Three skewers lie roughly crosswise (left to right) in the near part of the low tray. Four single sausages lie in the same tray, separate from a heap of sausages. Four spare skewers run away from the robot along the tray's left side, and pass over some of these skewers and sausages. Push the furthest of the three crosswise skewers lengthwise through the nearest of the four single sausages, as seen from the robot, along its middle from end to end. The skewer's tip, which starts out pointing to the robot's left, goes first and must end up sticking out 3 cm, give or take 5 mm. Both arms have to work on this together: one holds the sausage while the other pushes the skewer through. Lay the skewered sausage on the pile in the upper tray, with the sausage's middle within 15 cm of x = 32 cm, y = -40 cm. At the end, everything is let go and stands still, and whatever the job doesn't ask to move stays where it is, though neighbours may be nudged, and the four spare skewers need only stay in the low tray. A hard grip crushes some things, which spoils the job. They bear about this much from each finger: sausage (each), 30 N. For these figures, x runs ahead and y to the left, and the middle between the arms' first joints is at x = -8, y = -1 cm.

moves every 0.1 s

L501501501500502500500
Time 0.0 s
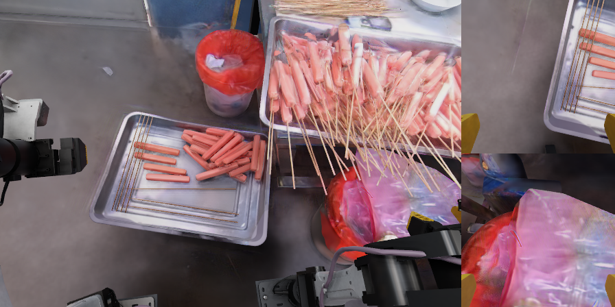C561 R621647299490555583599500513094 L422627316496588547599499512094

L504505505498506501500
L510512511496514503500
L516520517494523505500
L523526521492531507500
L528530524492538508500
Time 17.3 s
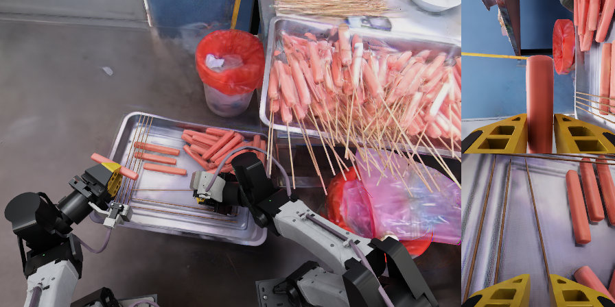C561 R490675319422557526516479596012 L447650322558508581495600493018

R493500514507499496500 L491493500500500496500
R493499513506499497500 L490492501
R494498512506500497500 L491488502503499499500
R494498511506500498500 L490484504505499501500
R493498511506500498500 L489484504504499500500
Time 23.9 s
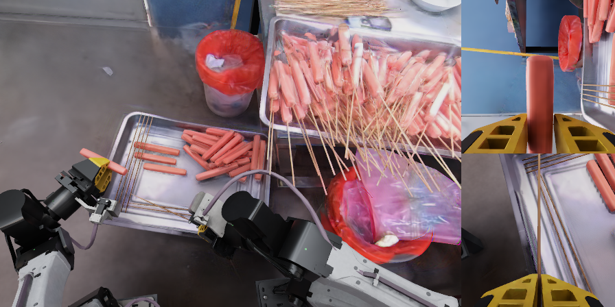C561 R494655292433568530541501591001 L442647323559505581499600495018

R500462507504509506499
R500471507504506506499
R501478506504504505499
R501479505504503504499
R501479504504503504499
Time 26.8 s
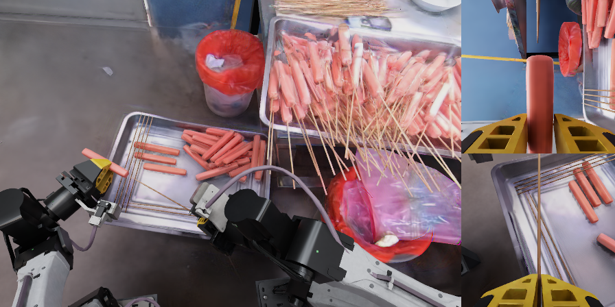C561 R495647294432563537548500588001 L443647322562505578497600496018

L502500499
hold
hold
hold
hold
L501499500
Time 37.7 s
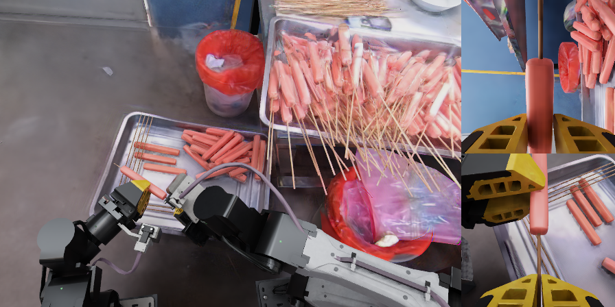C561 R483647299432560543553499585001 L466647311562506578494600497017

L503501498
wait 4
L502500498
L503500498
L504500497
L504500497
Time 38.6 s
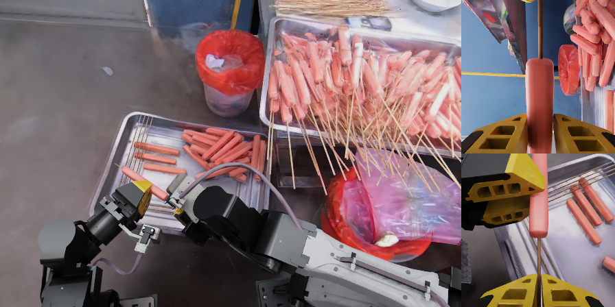C561 R483647299433560543554499584001 L467647310563505577494600498017

L503500498
hold
hold
hold
hold
L498500501
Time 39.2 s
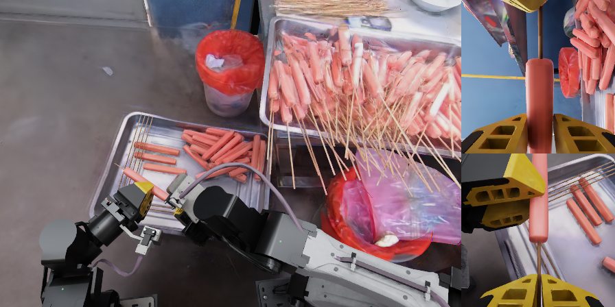C561 R483647299433560543554500584001 L467647310564505576494600498017

L497500501
L497500501500499500514
L497500501500499500513
L496500503500498500507
L494500505499496500500
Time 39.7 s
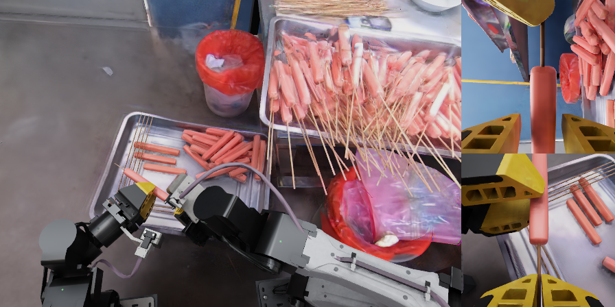C561 R483647299433560543554500584001 L469647308567505574494600498030

L493501506499495500500
L493501506499495500500
L493500504499496500515
L493500502499497500515
R498492506 L483496498500495500511
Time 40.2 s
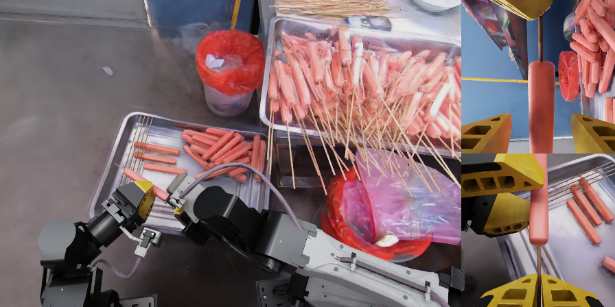C561 R483647299433560543554500584001 L468647309566505575494600498044

R496483512 L475490494500494500500
R493469513501499501499 L475484491502495501506
R492459512501498503499 L481479489504499501505
R492457509502498504499 L486478488505501502500
R493456508501498503499 L494483490504503502500
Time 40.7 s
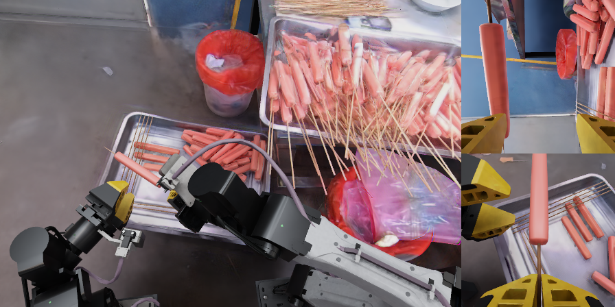C561 R480635303432559543553499585001 L456645307556507582497600494052

R494457508501498502499 L502487492504504502500
R494455509502499503499 L505489494504504502500
R496468507502499503499 L503491496503503502500
R499469507501500502499 L502492498502502502500
R503467508500502501499 L501492498502501502500
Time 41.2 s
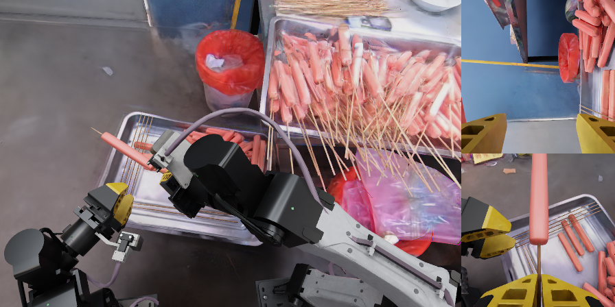C561 R479620306431558543552499585001 L456643306559506581496600496052

R503458510501503503499 L500493499
R503467508502502504499 L500496499
R506469508502503503499 L500498500
R510469508501505501499
R512461511502506502499
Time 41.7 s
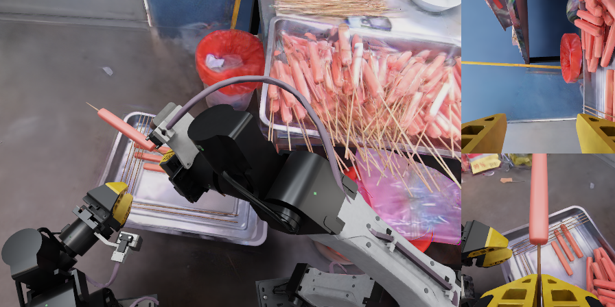C561 R481606308431556546555500584001 L457642305559505580495600497052

R509469509502505503499
R513471512502507503499
R518473514501510501499
R521466517502512501499
R516474514502510502499
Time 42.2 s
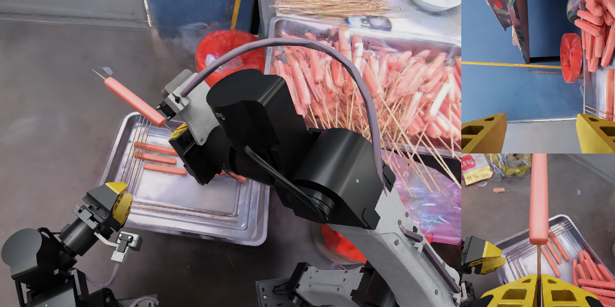C561 R487592311433553552560499580001 L457642305559505580495600497052

R521478518503513501499
R528482521502515499499
R532479525503518498499
R535481527504520498499
R538487529504521497499
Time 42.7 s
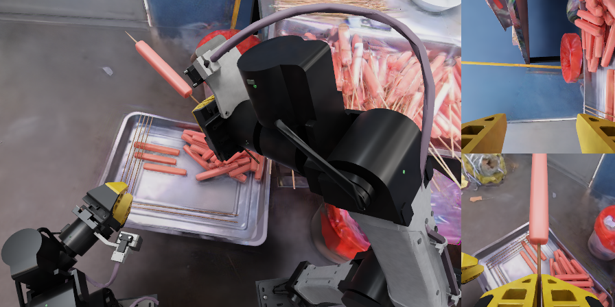C561 R498584318443552564573495568001 L457642305559505580495600497052

R534493527503519496499
R535495527503520495499
R537496528504521495499
R533497525504519495499
R536496524503519494499
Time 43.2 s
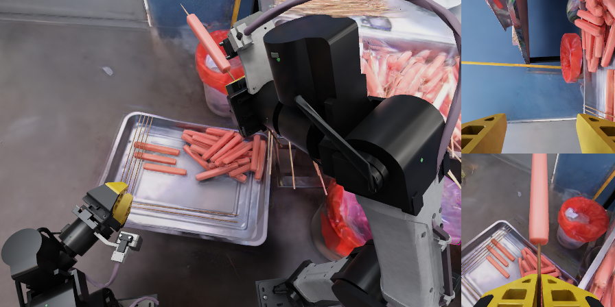C561 R510582327462552577586488550001 L457642305559505580495600497052

R539496525503520493499
R535497524503518494499
R537500523503519493499
R541501522502520492499
R536502519501518492499
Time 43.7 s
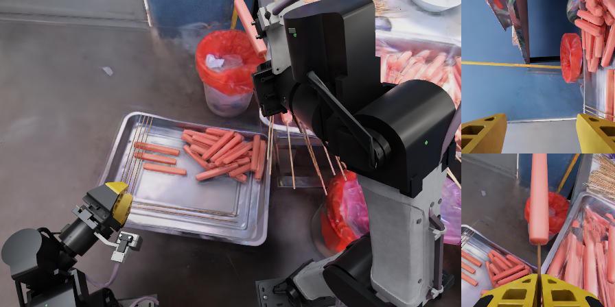C561 R522581334481551584593482532001 L457642305559505580495600497052

R537505518500518491499
R541508518499520490499
R535507514499517491499
R536510513497518490499
R537513512496518490499
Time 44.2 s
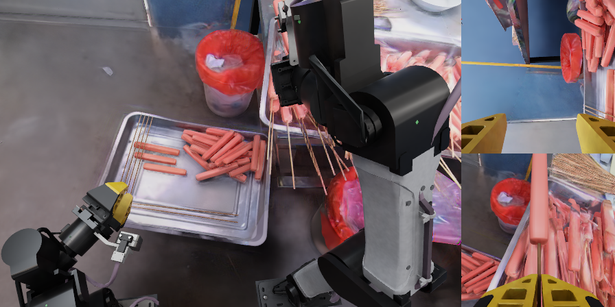C561 R535584340505555584595472512001 L457642305559505580495600497052

R533510511497516491499
R531510509497515491499
R528511508496514491499
R527512509496514492499
R524511509497513493499
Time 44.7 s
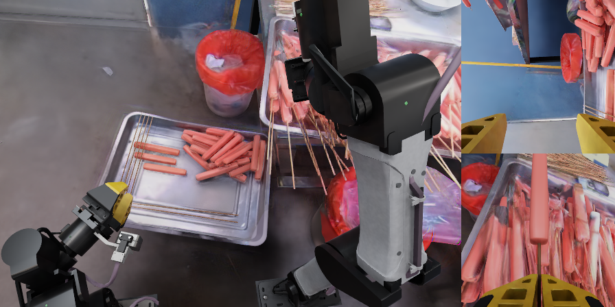C561 R545587343522557580594465499001 L457642305559505580495600497052

R520509506498511494499
R518508505498509495499
R516507505498509495499
R516506505498509496499
R516507505498509495499
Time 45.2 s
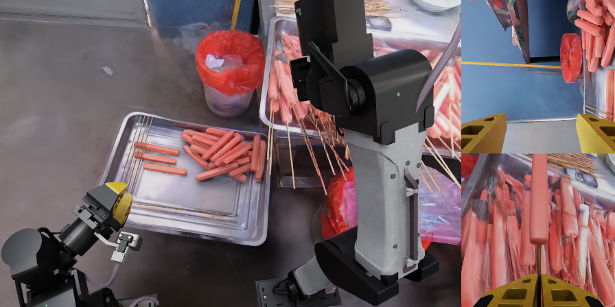C561 R549589344529557577592461495001 L457642305559505580495600497052

R516506505498509496499
R515504503499508496499
R512503503500507497499
R509502502500506498499
R508502502500505498499
